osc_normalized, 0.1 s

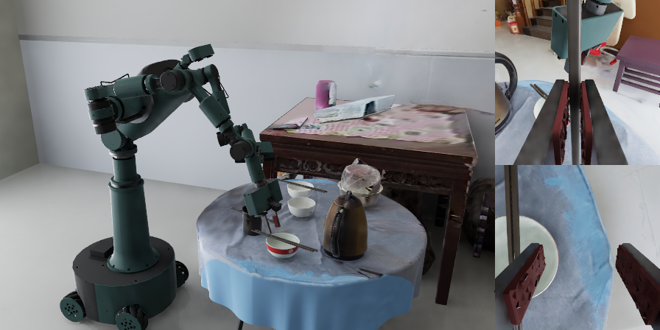R 606 -350 158, 34 -9 -94, -27 -96 0, 45. L 483 -145 275, 48 -83 -27, -87 -50 0, 6. Camera 1004 -1677 880, -32 88 -34, 94 34 0

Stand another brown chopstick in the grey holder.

[0.000, 0.000, 0.000, 0.000, 0.000, 0.000, -0.06, -0.001, -0.003, -0.023, 0.000, 0.000, 0.000, 1.00]
